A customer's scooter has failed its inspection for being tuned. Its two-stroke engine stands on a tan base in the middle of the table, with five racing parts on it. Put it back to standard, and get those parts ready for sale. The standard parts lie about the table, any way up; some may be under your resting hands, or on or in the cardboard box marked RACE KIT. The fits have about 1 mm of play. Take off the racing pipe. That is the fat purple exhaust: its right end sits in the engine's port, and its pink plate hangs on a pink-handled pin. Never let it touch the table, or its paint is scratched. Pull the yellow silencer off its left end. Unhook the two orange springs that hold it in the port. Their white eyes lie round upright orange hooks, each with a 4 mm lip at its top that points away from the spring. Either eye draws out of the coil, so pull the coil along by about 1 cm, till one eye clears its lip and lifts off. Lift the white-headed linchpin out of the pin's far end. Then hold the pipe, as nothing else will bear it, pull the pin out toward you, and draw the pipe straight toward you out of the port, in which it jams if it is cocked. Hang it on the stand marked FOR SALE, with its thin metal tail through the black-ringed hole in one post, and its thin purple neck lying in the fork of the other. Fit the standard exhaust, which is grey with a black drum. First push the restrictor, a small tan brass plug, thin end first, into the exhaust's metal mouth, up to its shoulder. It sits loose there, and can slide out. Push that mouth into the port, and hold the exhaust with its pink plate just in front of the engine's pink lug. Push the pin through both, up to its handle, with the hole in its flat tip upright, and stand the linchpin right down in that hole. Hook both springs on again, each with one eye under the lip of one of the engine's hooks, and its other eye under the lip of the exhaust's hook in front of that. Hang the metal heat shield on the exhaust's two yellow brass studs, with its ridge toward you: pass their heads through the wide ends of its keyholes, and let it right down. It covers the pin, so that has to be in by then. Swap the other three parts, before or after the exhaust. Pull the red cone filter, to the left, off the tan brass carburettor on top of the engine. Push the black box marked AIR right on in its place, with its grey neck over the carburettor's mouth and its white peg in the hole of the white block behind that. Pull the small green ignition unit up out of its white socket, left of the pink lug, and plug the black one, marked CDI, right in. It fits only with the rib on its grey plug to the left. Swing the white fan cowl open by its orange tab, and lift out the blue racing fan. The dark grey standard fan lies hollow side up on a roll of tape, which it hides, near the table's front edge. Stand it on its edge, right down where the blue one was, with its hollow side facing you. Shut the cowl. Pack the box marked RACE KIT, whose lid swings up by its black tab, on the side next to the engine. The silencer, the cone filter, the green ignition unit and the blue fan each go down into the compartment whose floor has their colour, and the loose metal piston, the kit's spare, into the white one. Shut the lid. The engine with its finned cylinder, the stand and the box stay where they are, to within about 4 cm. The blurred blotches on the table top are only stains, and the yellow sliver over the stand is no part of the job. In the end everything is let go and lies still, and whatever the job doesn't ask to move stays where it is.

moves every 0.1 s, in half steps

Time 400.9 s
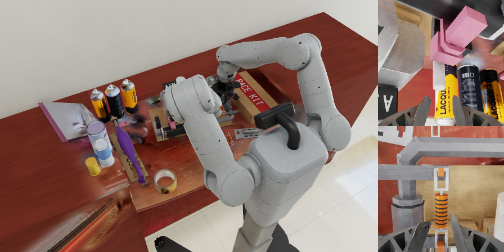C549 R534761508499600504404500472024e585653461 L475748484449567554429502430024e493644398

R510436469
R517418449498500500500e549452461
R520404443e559450454
R518406441
R510442465
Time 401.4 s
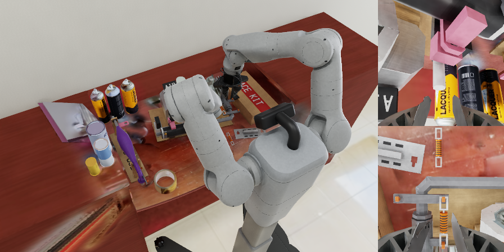C549 R538742496499600503404500473024e595643452 L475748484449567554429502430024e493644398

R503478490
hold
hold
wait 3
R500522498498502500500e496504506
R503574486496506498500e479514519
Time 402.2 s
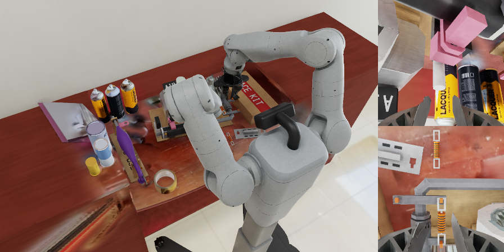C549 R538744495498600503404499474024e595643451 L475748484449567554429502430024e493644398

R510638469496506496500e462528532
R521678449496502496500e450538537
R532678436e448544537
R536646436496494498500e454540531
R525592451496494498500e471528520
